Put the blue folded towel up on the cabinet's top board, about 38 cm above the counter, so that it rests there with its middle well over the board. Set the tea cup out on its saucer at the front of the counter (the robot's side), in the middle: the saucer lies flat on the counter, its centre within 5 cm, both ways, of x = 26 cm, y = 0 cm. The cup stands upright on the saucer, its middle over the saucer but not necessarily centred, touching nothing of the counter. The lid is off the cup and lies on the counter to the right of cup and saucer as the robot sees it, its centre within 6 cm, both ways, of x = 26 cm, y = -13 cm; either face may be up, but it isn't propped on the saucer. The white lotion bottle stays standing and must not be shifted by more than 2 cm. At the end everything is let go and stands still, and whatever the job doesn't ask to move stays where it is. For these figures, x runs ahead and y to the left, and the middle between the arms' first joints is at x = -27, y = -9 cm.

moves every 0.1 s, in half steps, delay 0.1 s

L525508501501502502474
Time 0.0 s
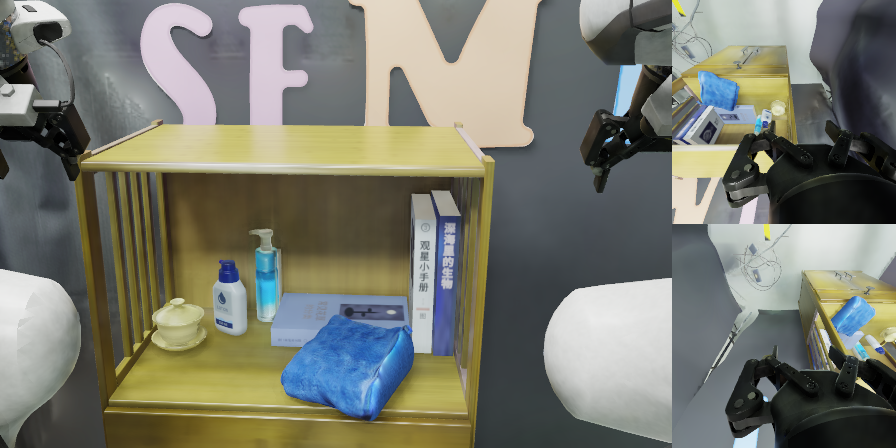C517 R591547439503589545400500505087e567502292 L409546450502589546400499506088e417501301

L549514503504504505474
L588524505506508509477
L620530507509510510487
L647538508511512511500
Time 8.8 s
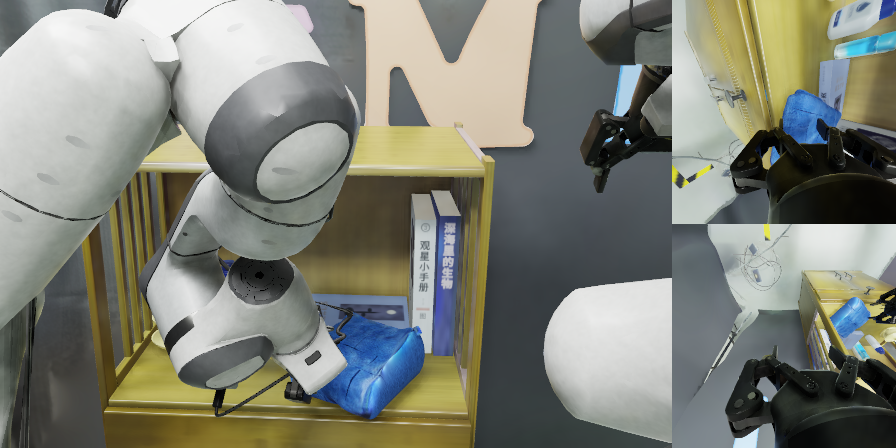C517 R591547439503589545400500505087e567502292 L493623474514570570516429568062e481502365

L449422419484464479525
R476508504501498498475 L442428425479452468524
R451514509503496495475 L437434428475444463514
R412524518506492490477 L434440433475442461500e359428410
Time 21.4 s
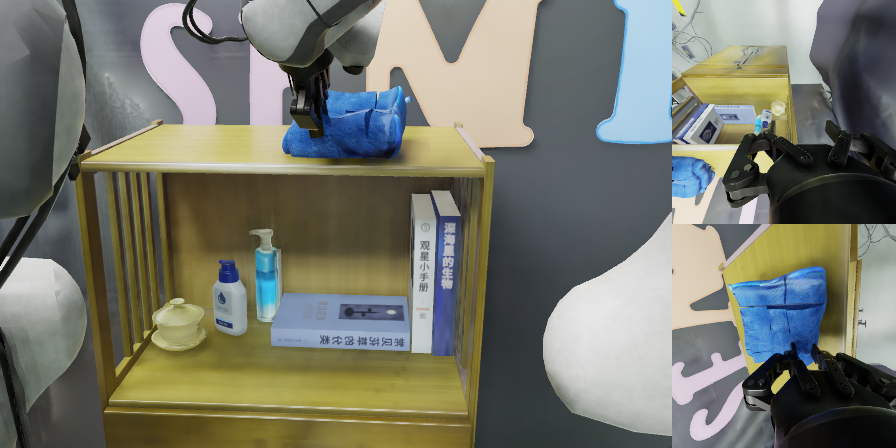C517 R496534486512581558482559422031e557475350 L409546450502589546400499505088e450502308

R518492489
R518492491498502499518
R518492491498502499518
R516492491499502498518
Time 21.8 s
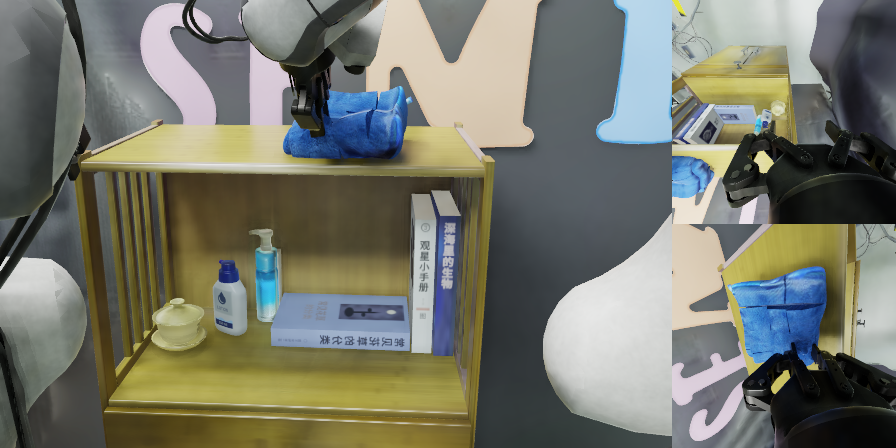C517 R497535485512581557482558421034e557475350 L409546450502589546400499505088e450502308

R512490497501502498511
R504484501
R501484502
R497488505
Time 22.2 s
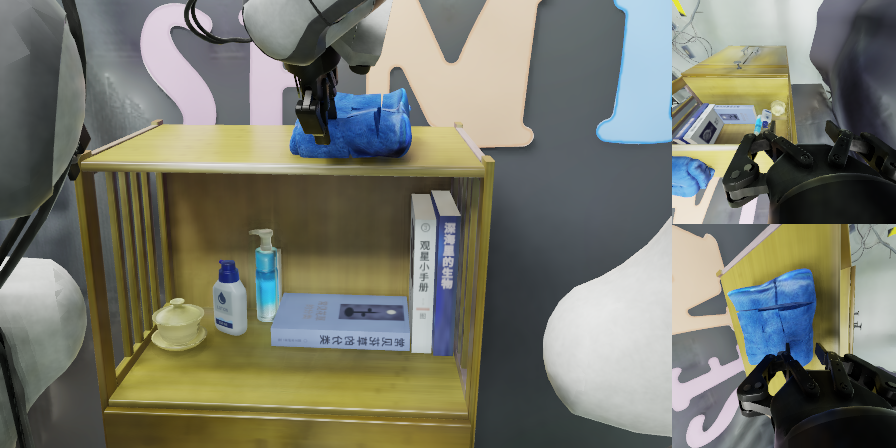C517 R499534484514581557481558421049e557476348 L409546450502589546400499505088e450502308

R497492505
R495496505
R495498505
R495498505
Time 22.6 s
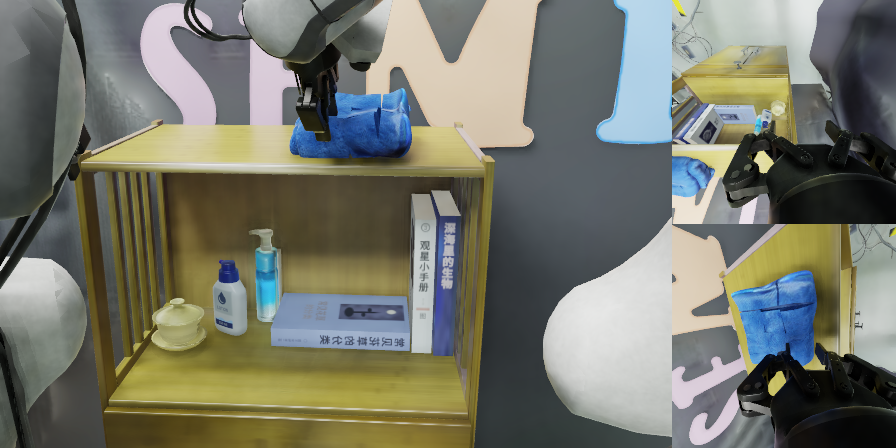C517 R499534484514581557481559421049e557476347 L409546450502589546400499505088e450502308

R495498505
R495498505
R497498505
R497500505
R497502505
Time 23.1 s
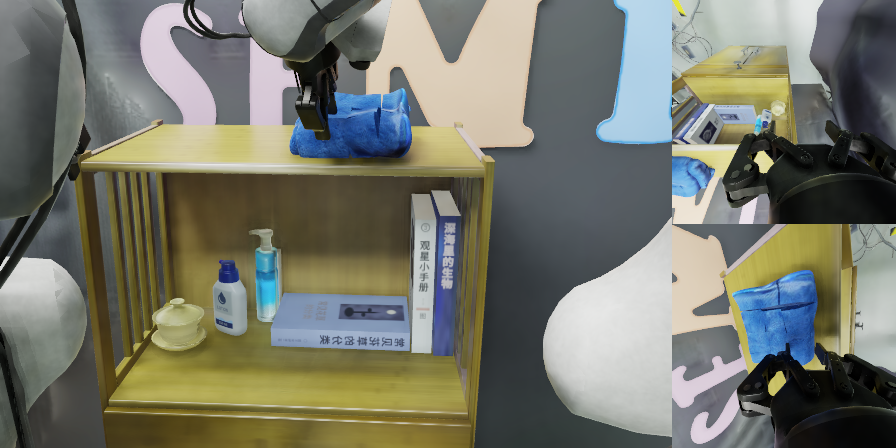C517 R499533484514581557481559421049e557476348 L409546450502589546400499505088e450502308

R499502504
hold
hold
hold
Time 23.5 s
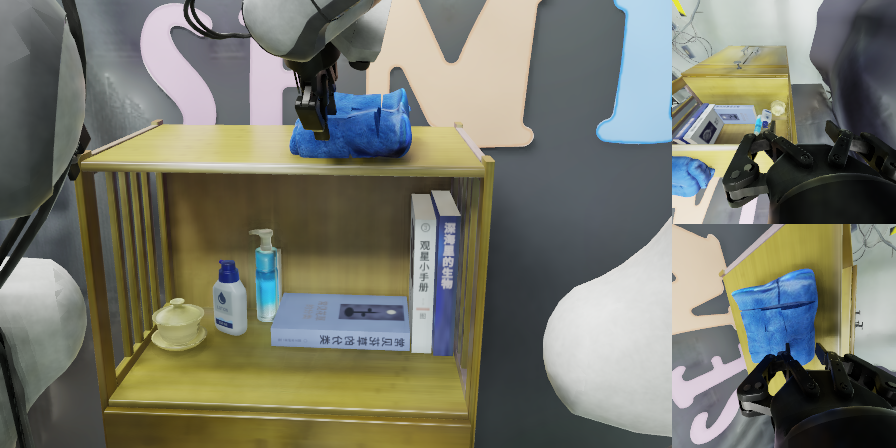C517 R498533484513581557481558421049e557476348 L409546450502589546400499505088e450502308

hold
hold
hold
hold
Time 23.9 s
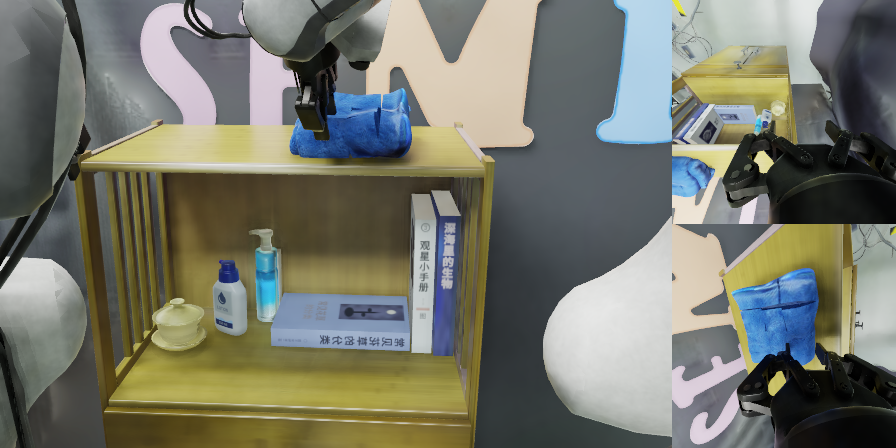C517 R498533484513581557481558421049e557476348 L409546450502589546400499505088e450502308

hold
hold
hold
hold
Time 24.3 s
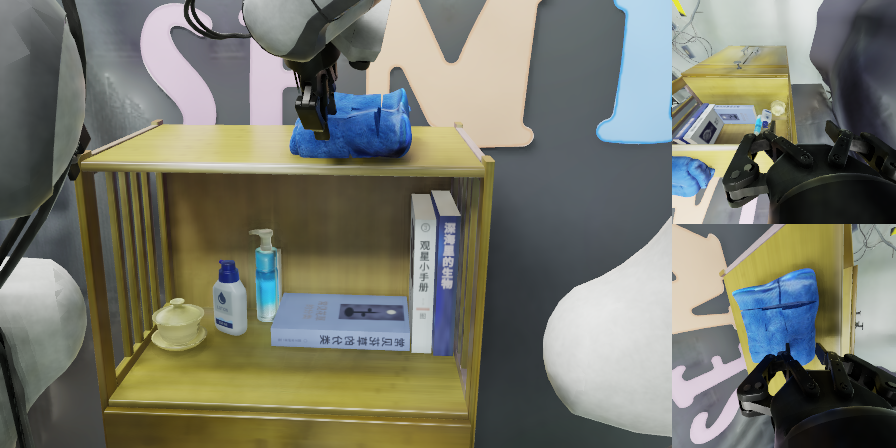C517 R498533484513581557481559421049e557476348 L409546450502589546400499505088e450502308

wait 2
R496482485
R492462471
R487450435502494499500
R483448399504488499500
R478476359510476499500
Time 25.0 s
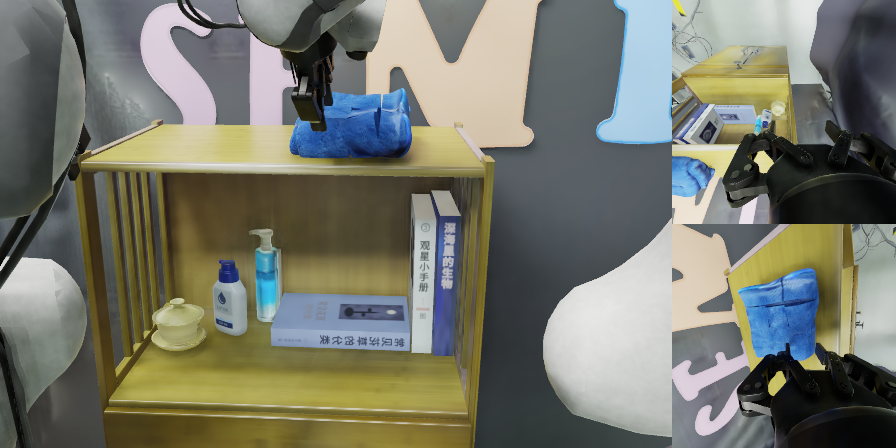C517 R495528481511580559484560421049e557476342 L409546450502589546400499505088e450502308

R481508331516466498500
R479566348518464499469
R480610375521464501469
R480646425517470502472
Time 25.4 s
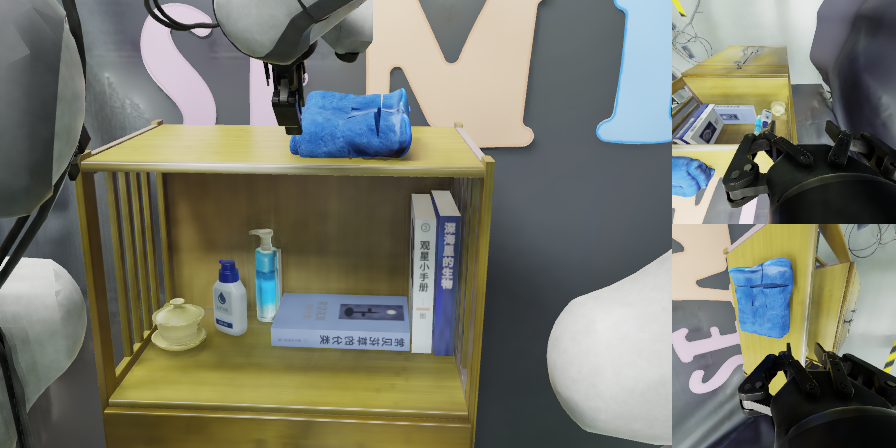C517 R487532460501575566500566425036e559479327 L409546450502589546400499505088e450502308

R478668465511476503482
R471674491510480506492
R462672506508482506500
R454672515508484508500
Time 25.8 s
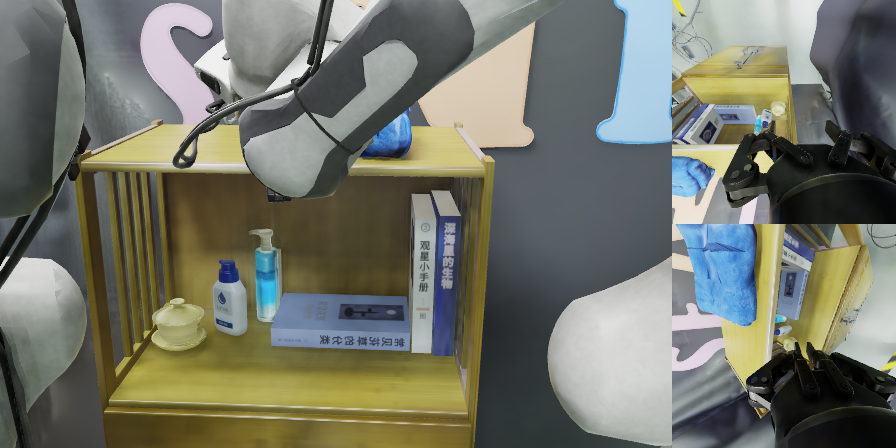C517 R481557455493571570512571430018e554482323 L409546450502589546400499505088e450502308

R446668517506484509500
R441654528505484509500
R457608526502490508500
R453602540504492507500
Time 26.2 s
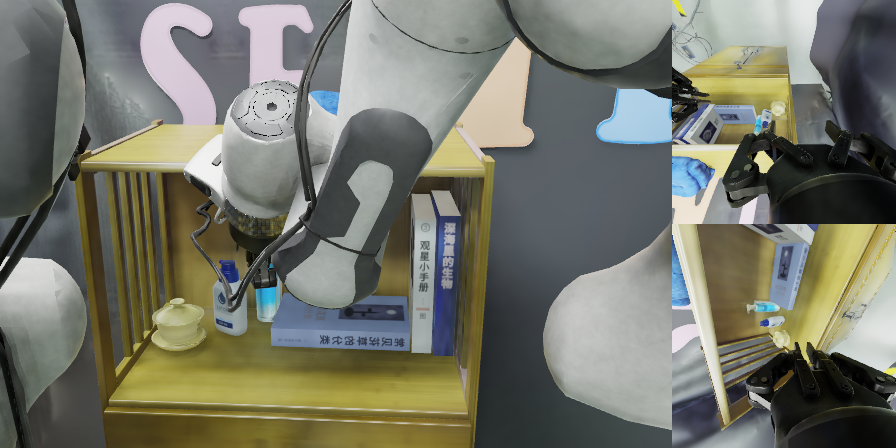C517 R473583458484569570518572433018e537485333 L409546450502589546400499505088e450502308

R436594563506492507500
R421606584505492505500
R415606608502492501500
R409602624502492501500
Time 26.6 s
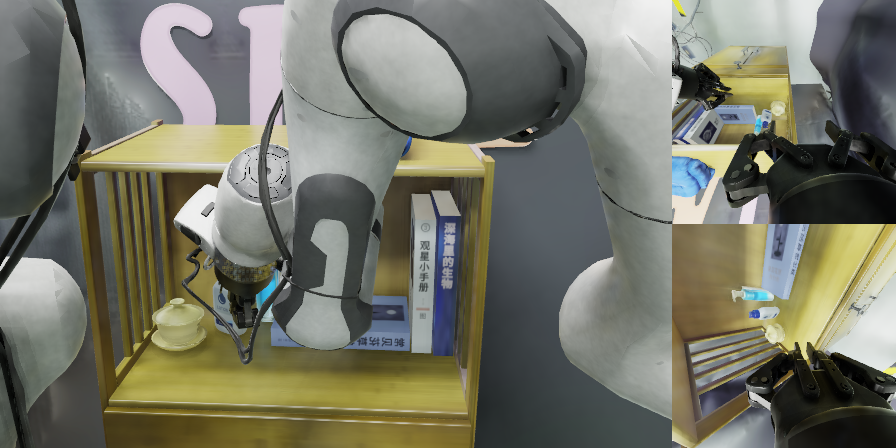C517 R464598466479570568522572434018e521494346 L409546450502589546400499505088e450502308

R404592634501492502500
R398588637501492504500
R397586634501492504500
R398586629501490504500
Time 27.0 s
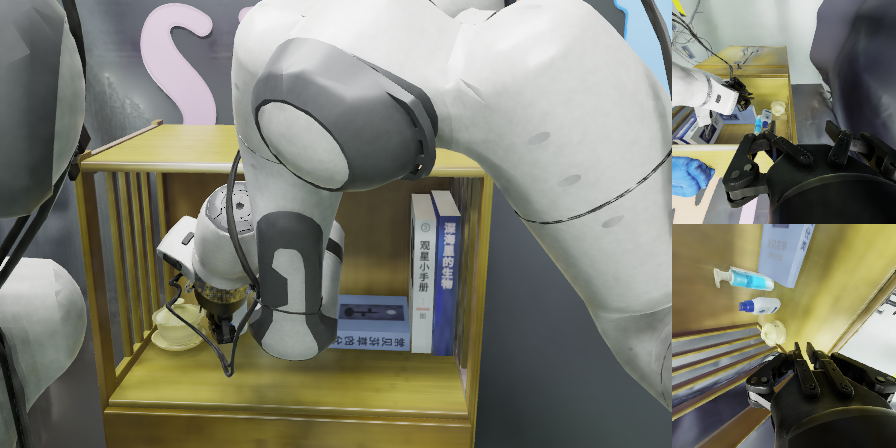C517 R451612485476571566526571434018e511505367 L409546450502589546400499505088e450502308

R408578612501492502500
R419570599500492500500
R436550576502494499500
R449536557
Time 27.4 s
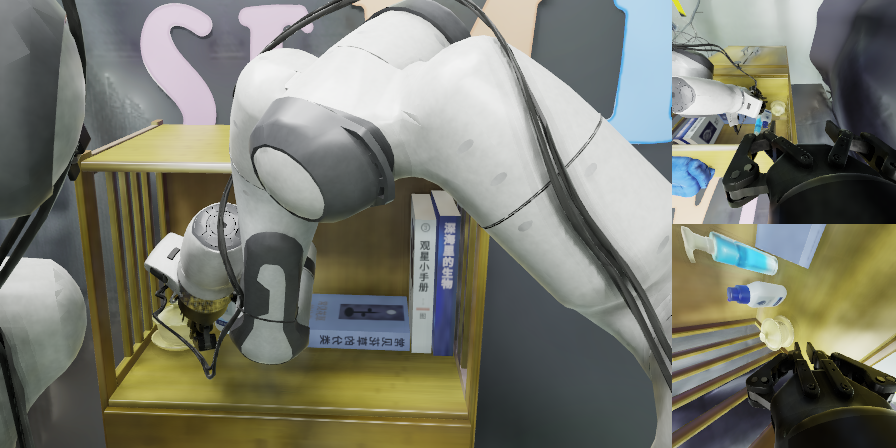C517 R441622499472572564527570434018e508516384 L409546450502589546400499505088e450502308

R464522535
R476514519
R484508509
R489506505
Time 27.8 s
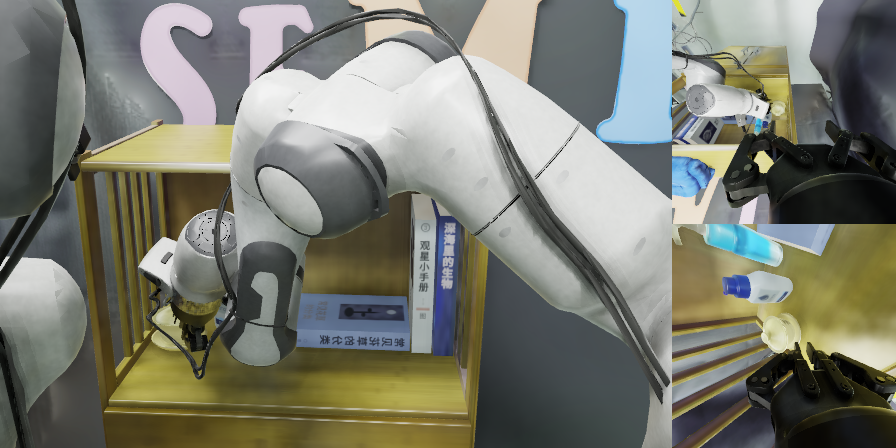C517 R437624503471571564528570435018e508520389 L409546450502589546400499505088e450502308

R493506504
R497508503
R497508503
R499506502
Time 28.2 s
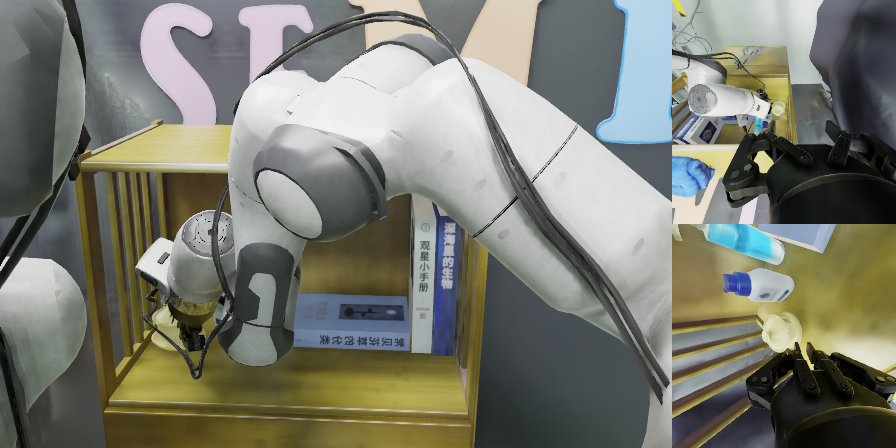C517 R437625503472571564528570435018e508521389 L409546450502589546400499505088e450502308

hold
hold
hold
hold
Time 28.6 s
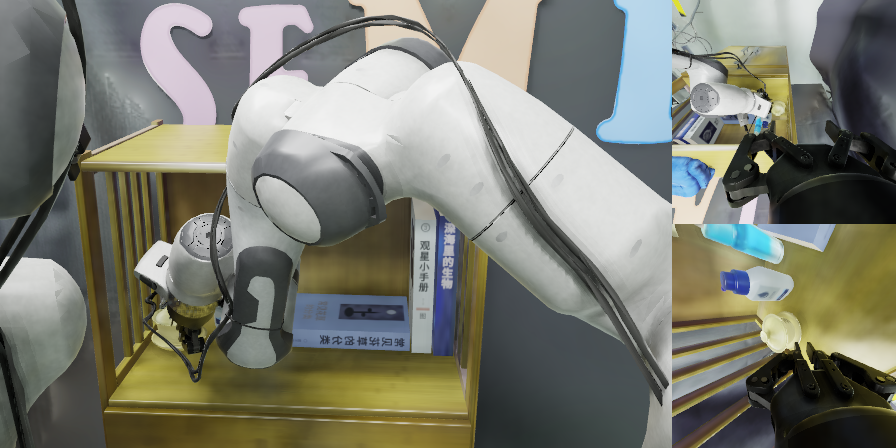C517 R436625503472571565529571435018e508522390 L409546450502589546400499505088e450502308

hold
R501510510
R497522519
R495532528
R490540532
R486540533
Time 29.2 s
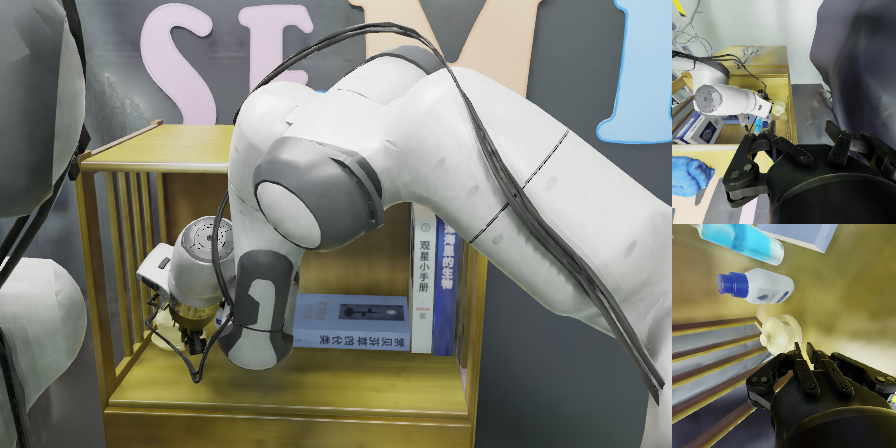C517 R437627506472571565528570435018e508524392 L409546450502589546400499505088e450502308

R482538532
R479534530
R477532531
R478528527
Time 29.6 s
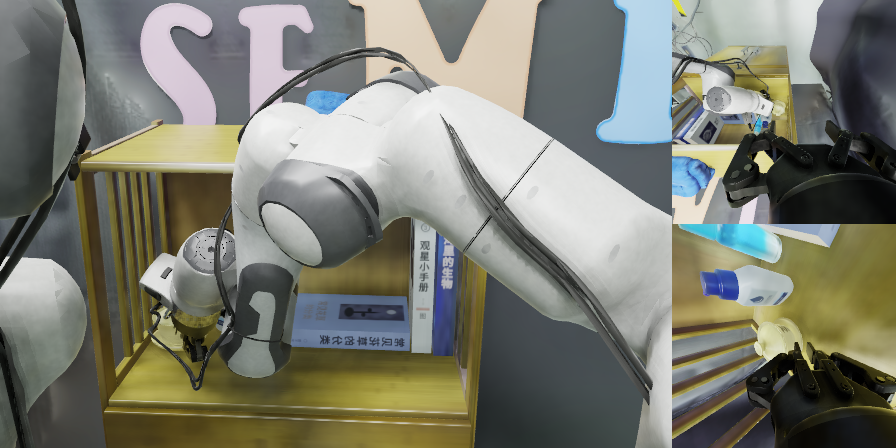C517 R436634511473571565528570435018e508530397 L409546450502589546400499505088e450502308

R481524522
R483516515
R486508510
R489504505
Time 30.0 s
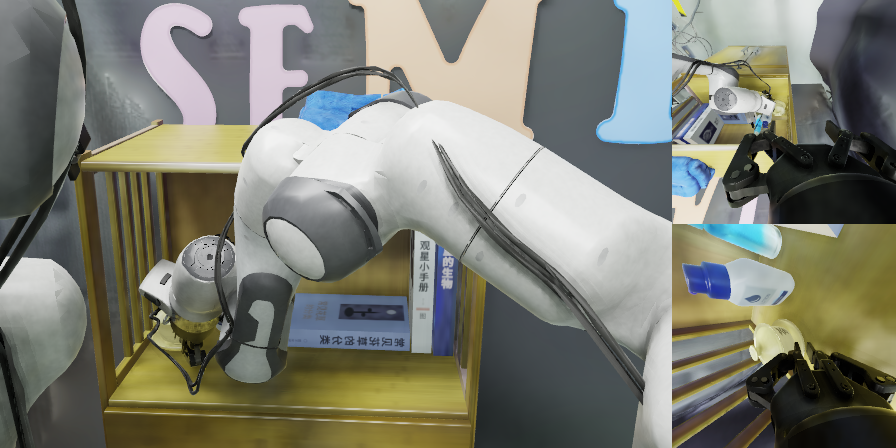C517 R434637513472571565529570435018e509534399 L409546450502589546400499505088e450502308

R490500503
R492500500
R494500500
R496502499500500500483
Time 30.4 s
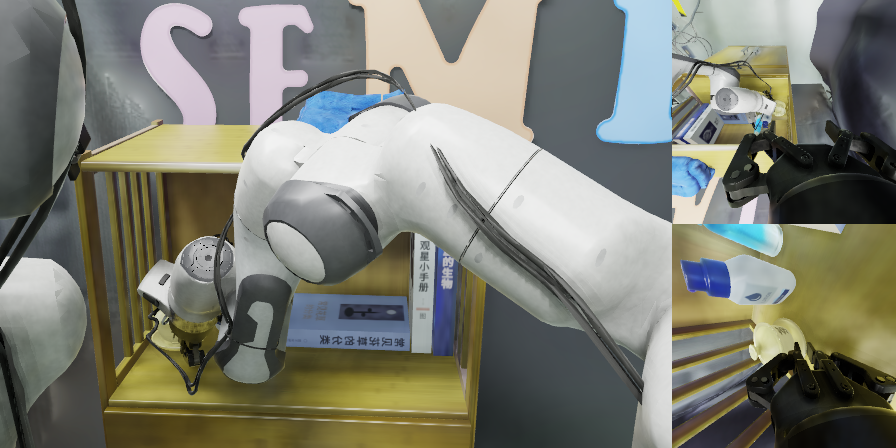C517 R434636513472571565529571435018e509535400 L409546450502589546400499505088e450502308

R498502501500500500483
R498502501500500500485
R500500500500500500493
R500500500500500500493
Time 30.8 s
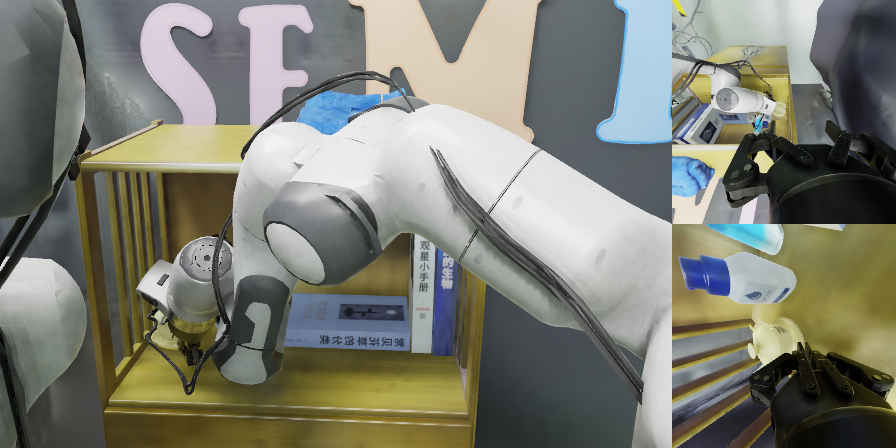C517 R433637514472571565529571435007e509535400 L409546450502589546400499505088e450502308

R499500498500500500493
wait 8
R504492493
R507484488
R517478477500502500493
R526474466500504500493
R540474450499510502493
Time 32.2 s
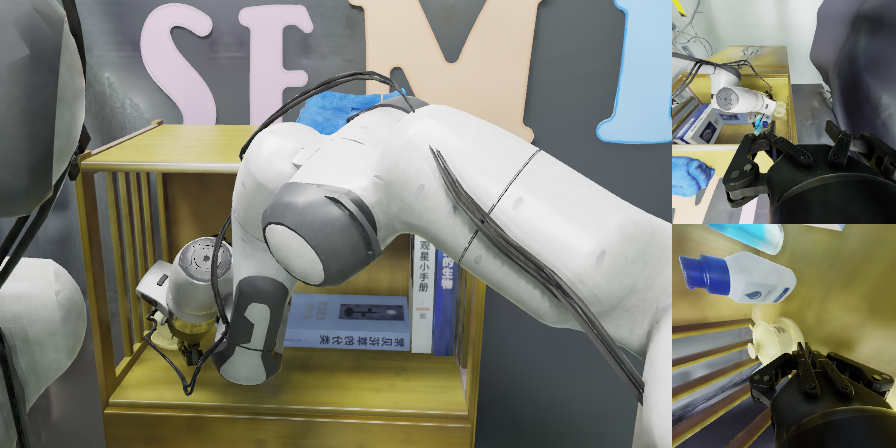C517 R434637513472571565529571436007e508535398 L409546450502589546400499505088e450502308

R553474436499516502493
R568474423497522505493
R578474413497524505493
R593474408497526505493
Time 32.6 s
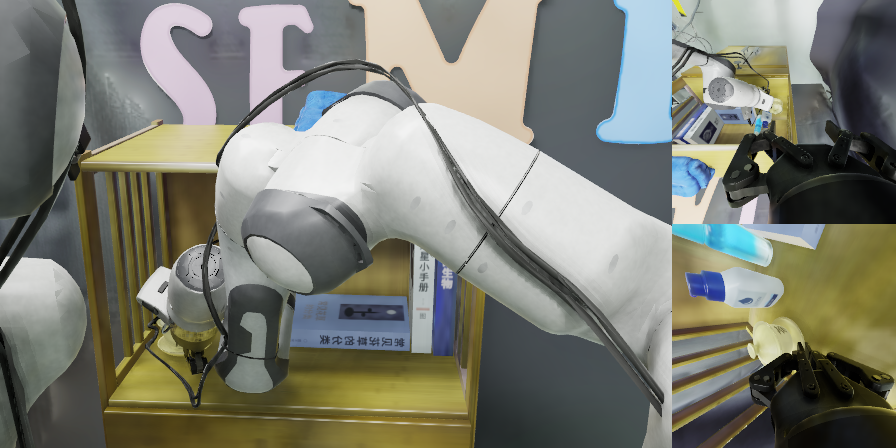C517 R438636506477571567527571435007e503532389 L409546450502589546400499505088e450502308

R606474409498528507493
R618474416498532507493
R626474422498536507493
R630474429498536509493
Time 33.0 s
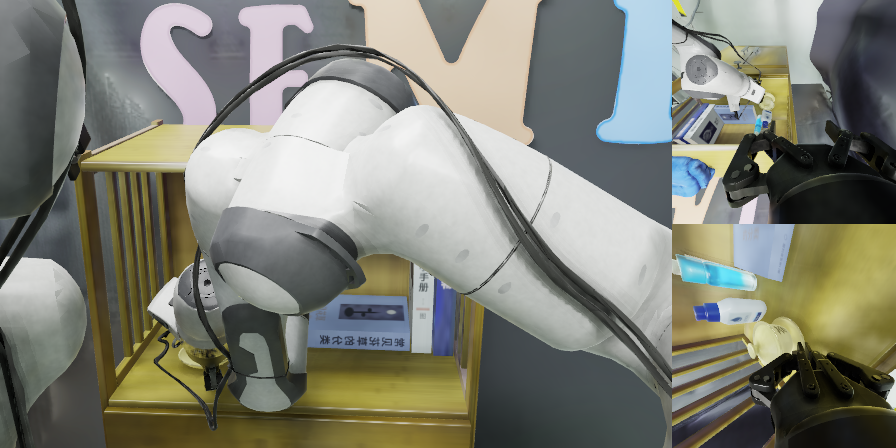C517 R452636494487570570518571432007e498528372 L409546450502589546400499505088e450502308

R630474436498536509493
R625476443498534509493
R618476447496532509493
R604478455496528509493
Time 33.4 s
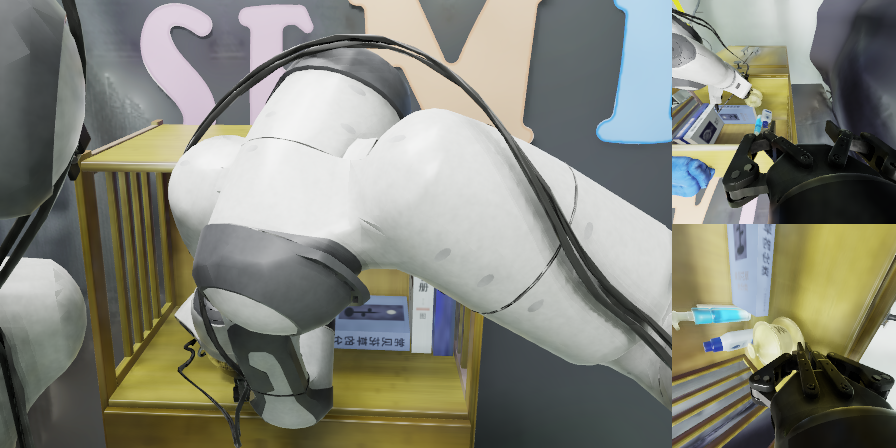C517 R469636487498570571508571430007e497525362 L409546450502589546400499505088e450502308

R590478459498524509493
R572484466498520509493
R558490470498518509493
R541496476498514509493
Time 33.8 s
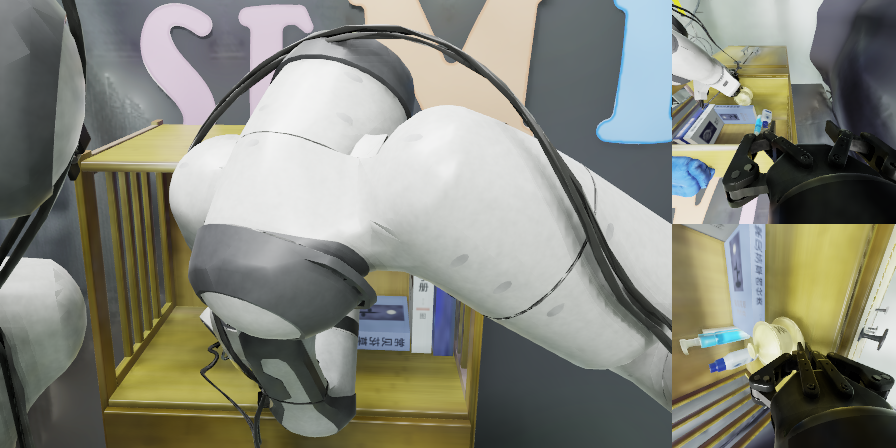C517 R478636483503570571501571430007e497524357 L409546450502589546400499505088e450502308

R531500483500510508493
R522496488500508506493
R520496488500506506493
R520496488500506506493
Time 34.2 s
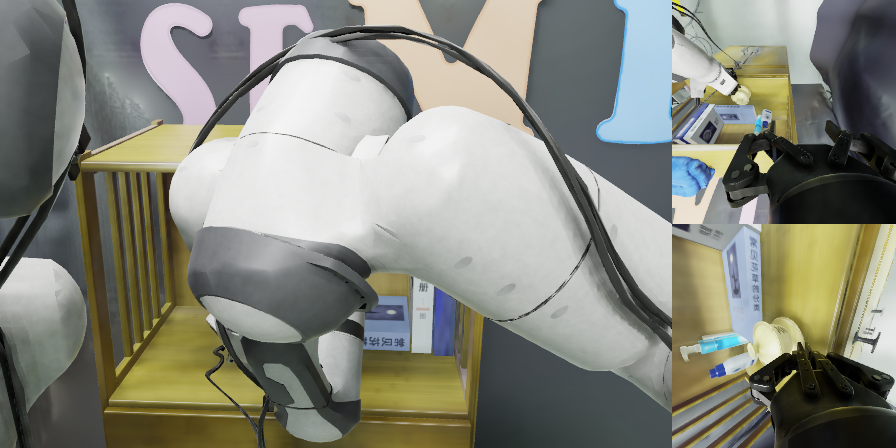C517 R480637482504571571500571429007e497524356 L409546450502589546400499505088e450502308

R520496488500506506493
R520496488500506506493
R520496488500506506493
R518496491499504504493
R512496492
R505494496501502502514
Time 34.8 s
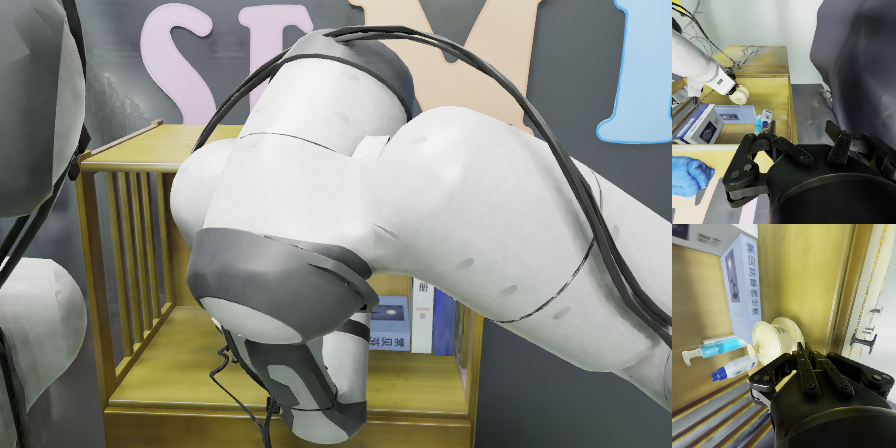C517 R482637481504571571497571429007e497523356 L409546450502589546400499505088e450502308

R499494498500500500507
R496494499500500500507
R496498499
hold
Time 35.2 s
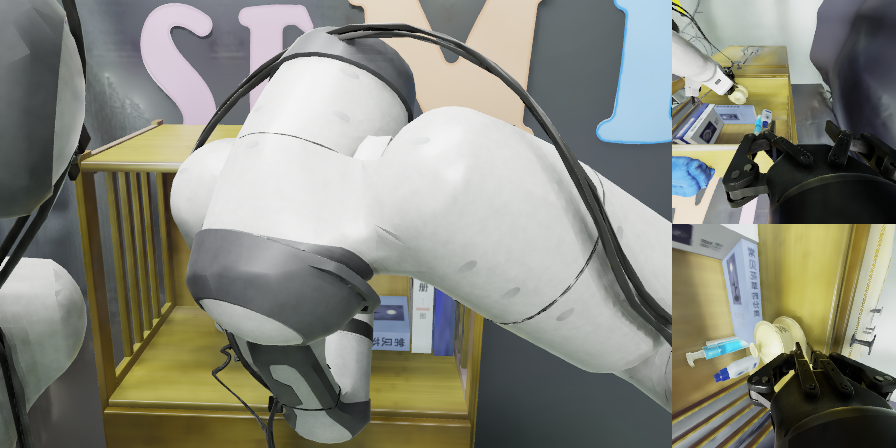C517 R482636481504570571496571430014e497523355 L409546450502589546400499505088e450502308

hold
hold
hold
hold
hold
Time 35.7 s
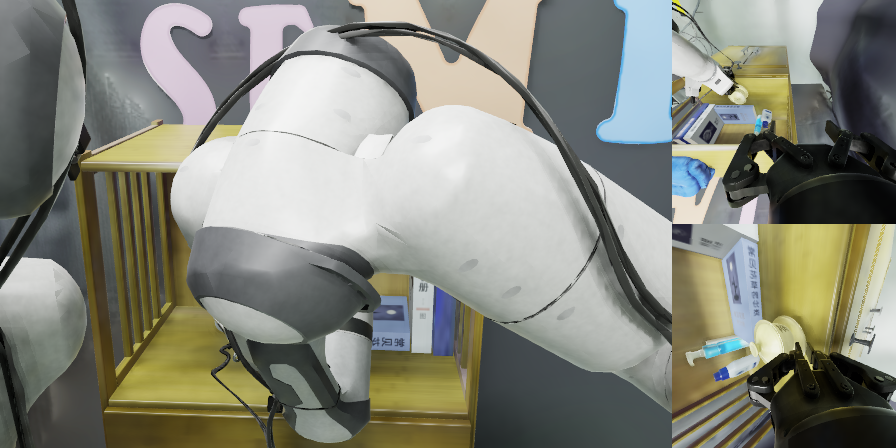C517 R482636481504570571496571430014e498523355 L409546450502589546400499505088e450502308

hold
hold
hold
hold
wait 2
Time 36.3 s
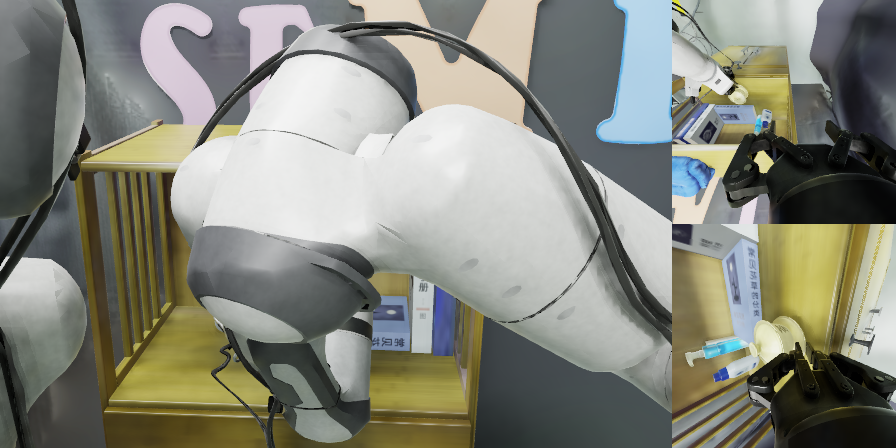C517 R482636481505570571496571430014e498523355 L409546450502589546400499505088e450502308

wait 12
R499490490
R499480480
R497464468501502502538
R501450456501504504538
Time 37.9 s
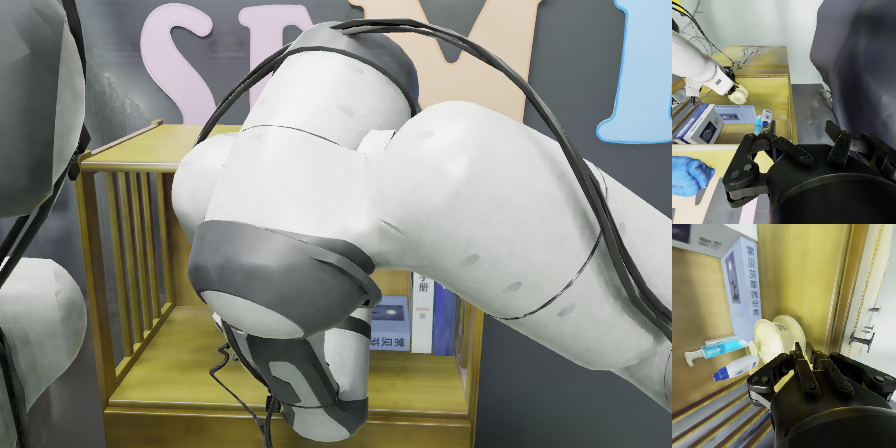C517 R481635480504571570495571429017e498521354 L409546450502589546400499505088e450502308

R505442457501520518535
R510440462501538533525
R512438470499556550517
R514436475500566560507
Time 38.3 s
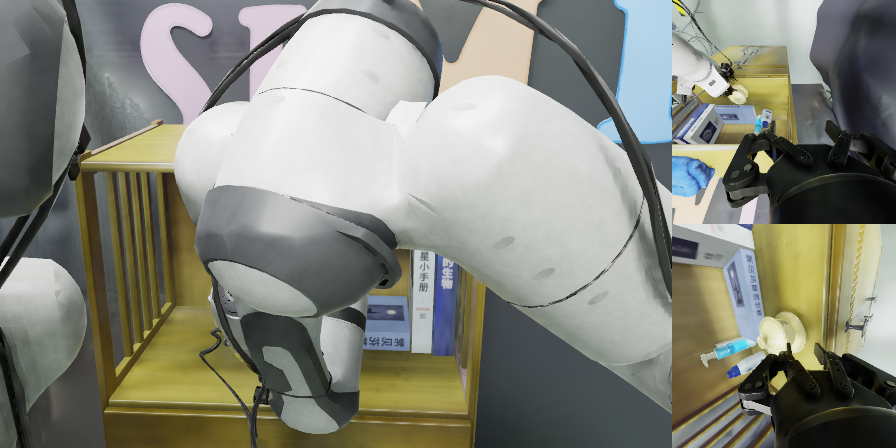C517 R480628476504571570480570431049e501516351 L409546450502589546400499505088e450502308

R514436484499572566500
R514438492500574568500
R513446503500576570500
R514452513502578570500
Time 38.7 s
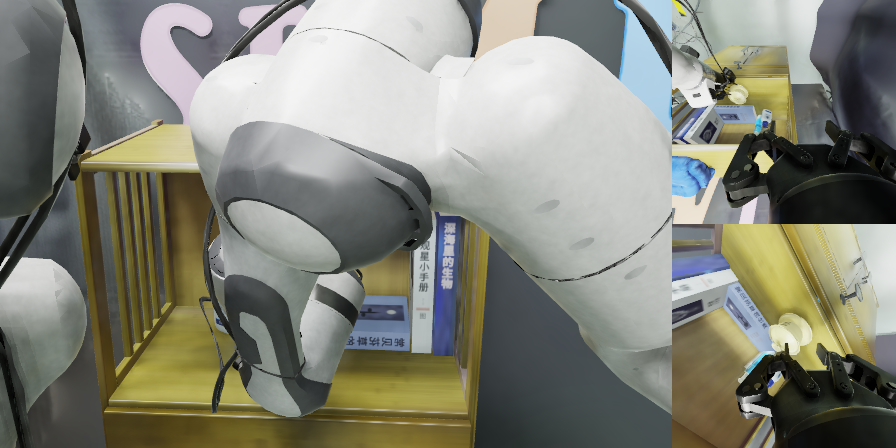C517 R480618477505573568431552449052e506508349 L409546450502589546400499505088e450502308

R513460525504578567500
R509464535506578567500
R505468542506572561500
R504472546507566556500
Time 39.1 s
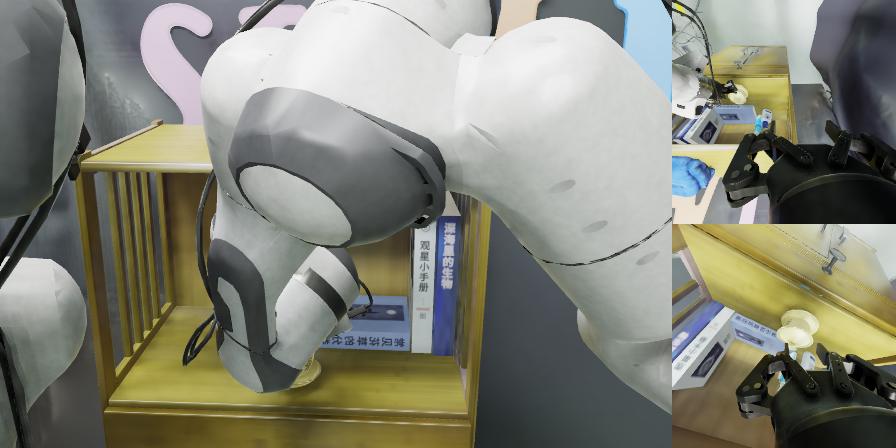C517 R481613481506574566404523483052e508506350 L409546450502589546400499505088e450502308

R506478544508554544500
R504484538508544535500
R503492526506528521500
R502498516505516511500
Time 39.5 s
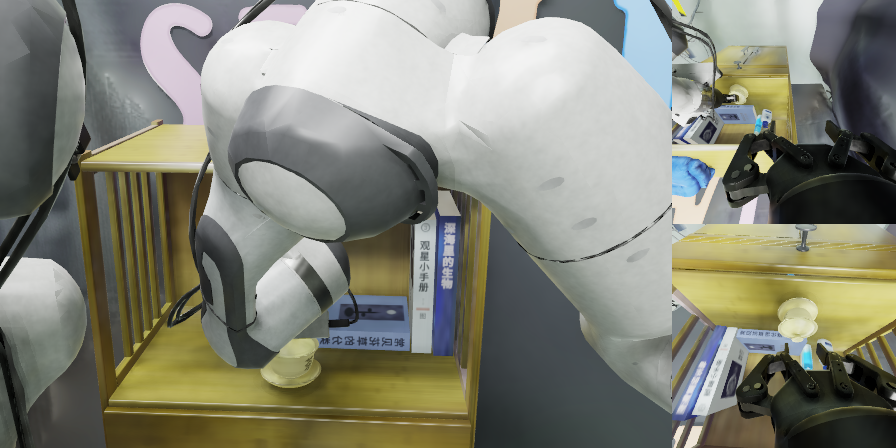C517 R482610486506575566400502507052e508506352 L409546450502589546400499505088e450502308

R503502510505508503500
R502504508504506501500
R502504508504504501500
R502502508
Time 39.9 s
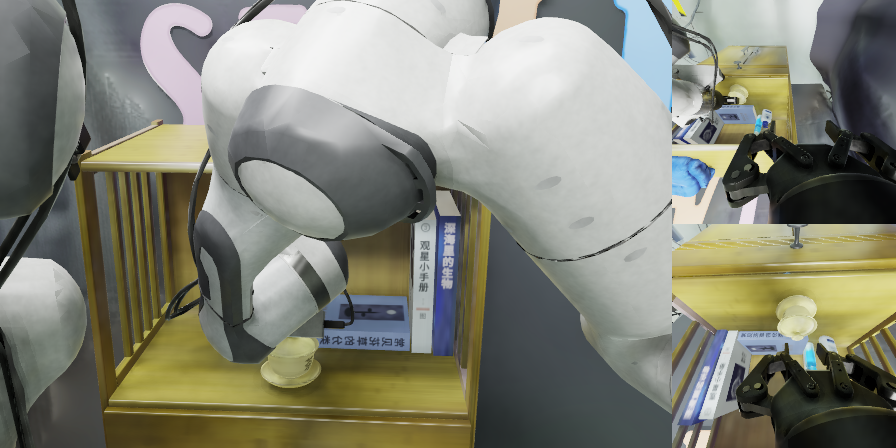C517 R482610486506575566401500510052e507506352 L409546450502589546400499505088e450502308

R502502508
R502502506
R501500504
hold
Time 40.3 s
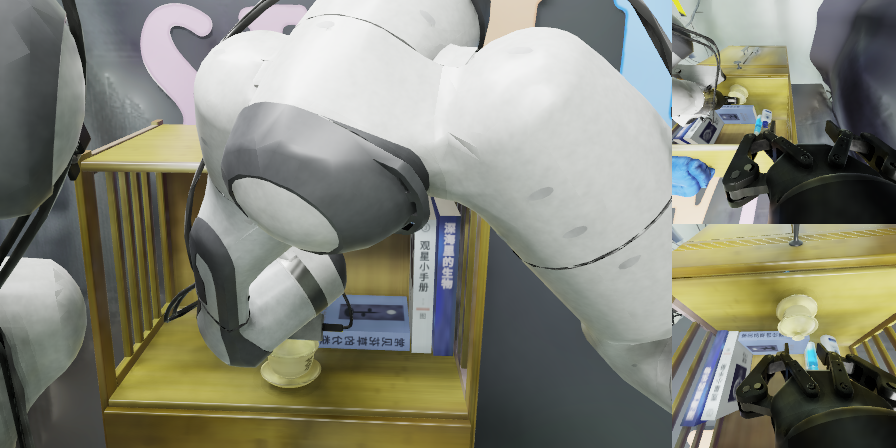C517 R482611487508574567401500511052e506508351 L409546450502589546400499505088e450502308

hold
R498496499
R499496498
R499496498
R499496498
R501496498
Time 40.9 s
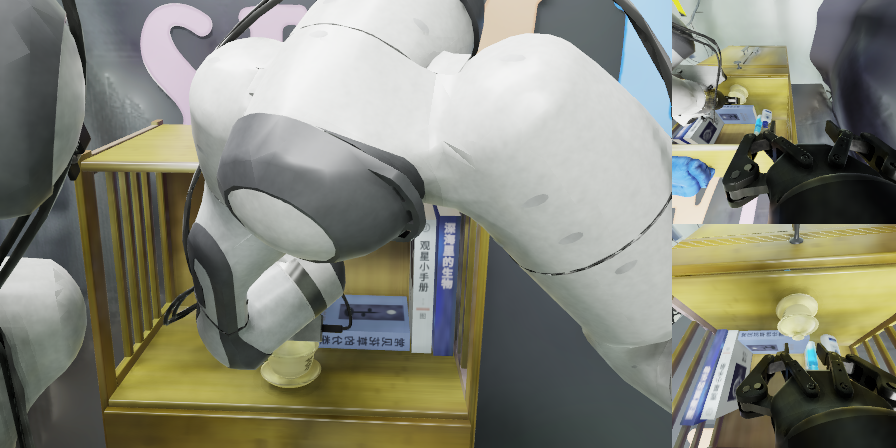C517 R482611487508574567401500511052e506509351 L409546450502589546400499505088e450502308

R501498498
R501498498
R503498497
R503498497
R503498497
R503498497
R503498497
R501500496
R501500496
hold
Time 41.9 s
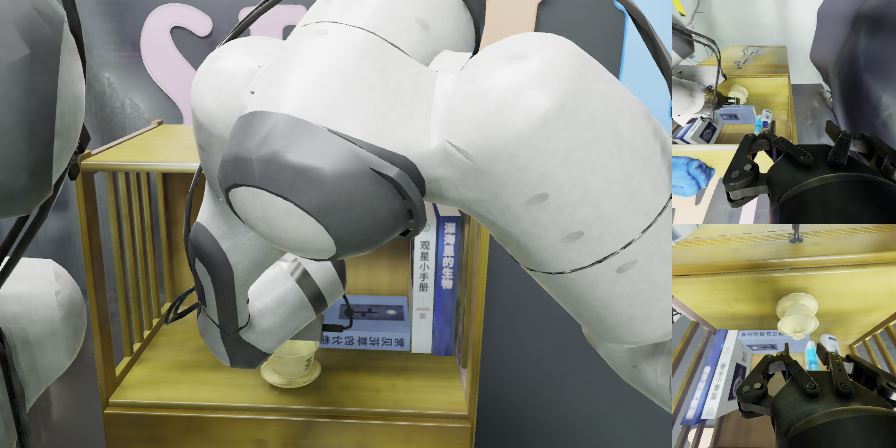C517 R482610487507574567401500511052e506508351 L409546450502589546400499505088e450502308

hold
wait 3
R503514512
R508528521
R509540533
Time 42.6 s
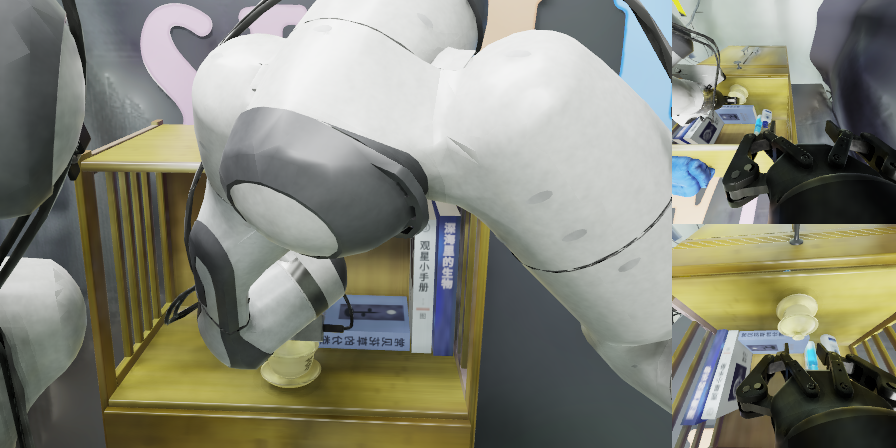C517 R482611487507574567401500511052e506508352 L409546450502589546400499505088e450502308

R509548541
R504546545
R498542546
R492532538
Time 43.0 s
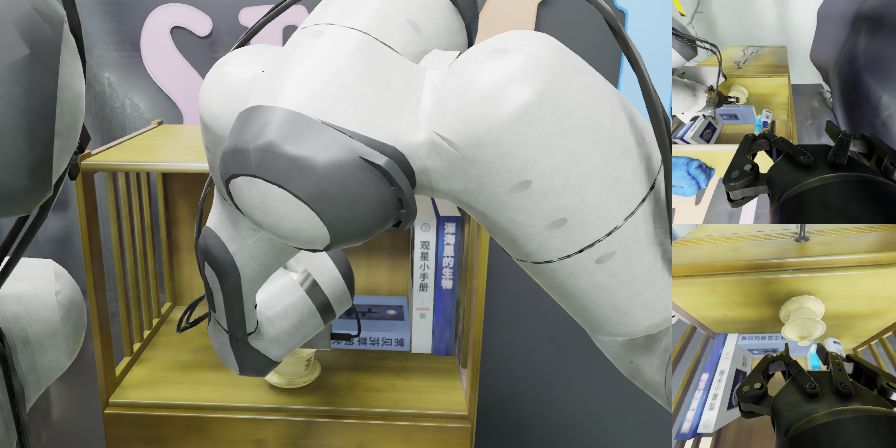C517 R485615490507575566401499511052e505509357 L409546450502589546400499505088e450502308

R489524530
R489518522
R488514518
R490514517
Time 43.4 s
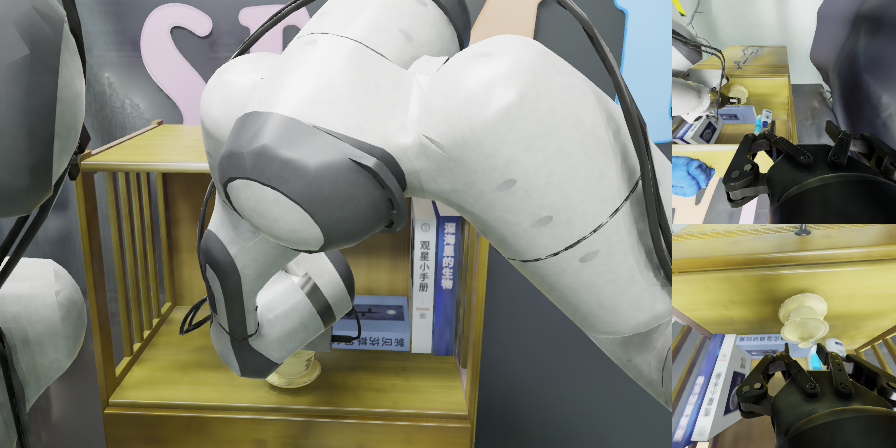C517 R485617492507575566401499511052e504511360 L409546450502589546400499505088e450502308

R492514517
R496514516501500498460
R499510513501500498460
R498506507502500499460
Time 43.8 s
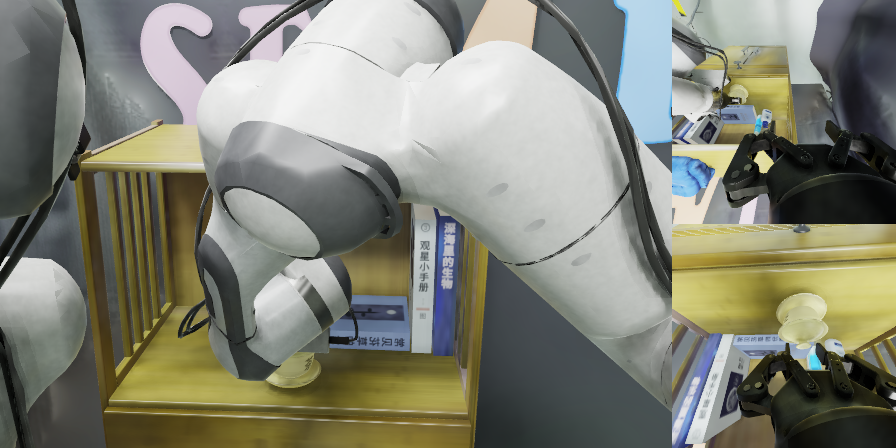C517 R484618493507574567401500510044e504512360 L409546450502589546400499505088e450502308

R499502502502500499461
R498498499501502502471
R499498496501502502474
R501498496501502502474
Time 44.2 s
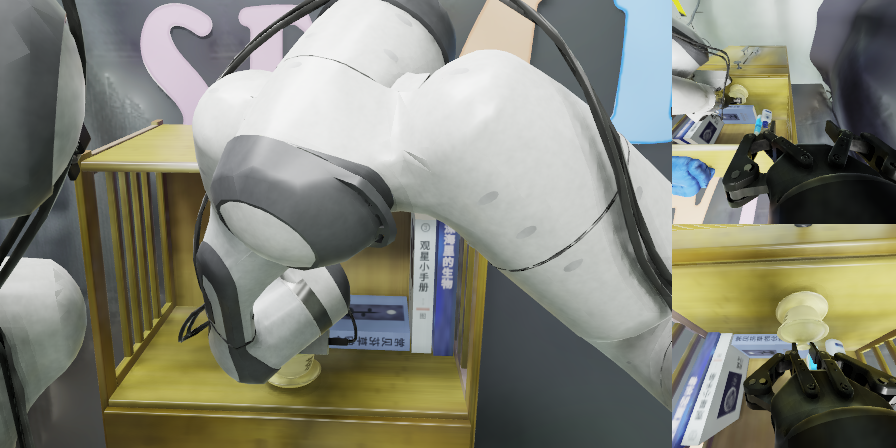C517 R484619495507574567401501510026e503514361 L409546450502589546400499505088e450502308

R501498496500502500474
R501498496
R501498496
R501498496
R501498496
R503498497
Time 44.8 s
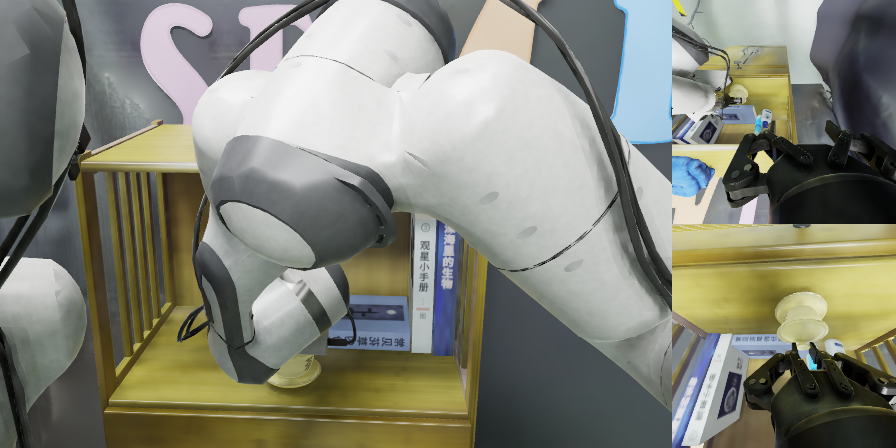C517 R483619494507574567401500510026e503514361 L409546450502589546400499505088e450502308

R504498499
R506498498
R506500498
R503500497
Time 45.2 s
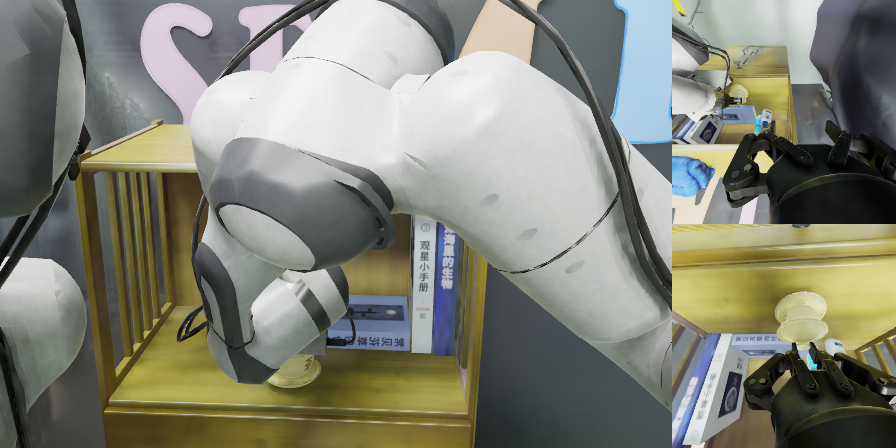C517 R483619494507573567401500511026e503514360 L409546450502589546400499505088e450502308

hold
hold
hold
hold
